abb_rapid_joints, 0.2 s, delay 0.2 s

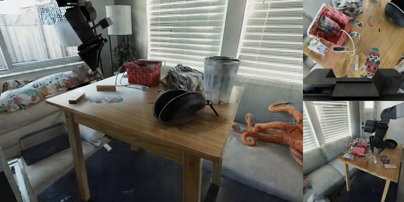R joints 32 123 109 -65 25 71, 402 208 97, 37 -26 -89, -65 -76 -6, 41. Camera 105 -440 244, 62 67 -40, 73 -68 -1
MoveAbsJ [31.5,122.7,109.3,-64.8,24.6,70.6], vmax, fine, tool0;
g_MoveTo 41.3;

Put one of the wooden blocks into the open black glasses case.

MoveAbsJ [32.5,128.3,112.9,-69.6,24.1,74.7], vmax, fine, tool0;
g_MoveTo 40.7;
